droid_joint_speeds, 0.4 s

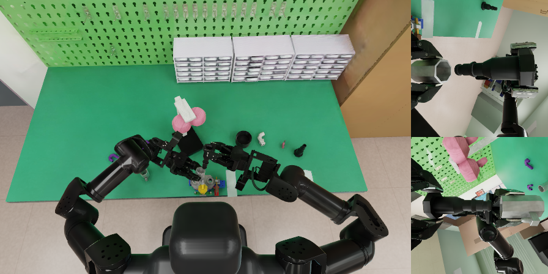R joints -35 -65 51 -128 86 -7 -13, 405 -23 393, 36 93 3, -82 30 48, 45. L joints -46 47 -56 -104 59 39 -66, 349 22 272, -41 -87 -27, -85 26 47, 37. Camera 28 -7 1248, 45 0 -89, 0 -100 0

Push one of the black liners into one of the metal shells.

[0.00, 0.00, 0.00, 0.00, 0.00, 0.00, 0.00, 0.72, -0.08, -0.10, -0.04, 0.07, -0.01, 0.07, -0.08, 0.78]
